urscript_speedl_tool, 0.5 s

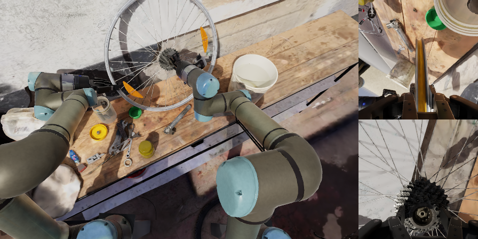R -22 701 644, -43 46 78, 43 86 -27, 61. L -285 763 550, 88 41 24, -43 45 78, 25. Camera 991, 1 90 44, 100 -1 0

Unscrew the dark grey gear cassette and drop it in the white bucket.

speedl(in_tool([0.000, 0.001, -0.009, -0.01, 0.00, -0.42]), a=5) # right
rq_move(195) # right
speedl(in_tool([0.000, 0.000, 0.000, 0.00, 0.00, 0.00]), a=5) # left
rq_move(254) # left
